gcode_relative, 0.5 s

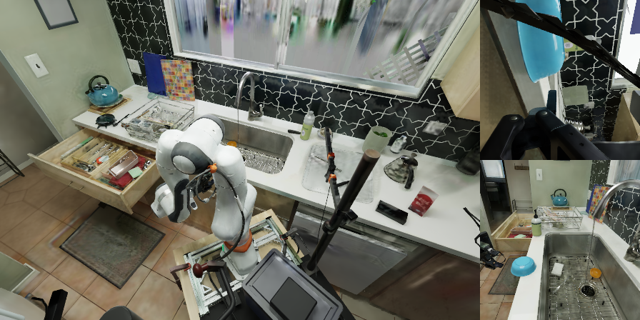R 310 -34 310, 27 -96 -2, -11 -5 99, 70. Camera -439 200 1169, 65 -32 -69, -44 -90 1

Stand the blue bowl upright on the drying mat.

G91 G1 X15.8 Y8.8 Z-12.2 A-1.0 B1.9 C4.4 S69.5
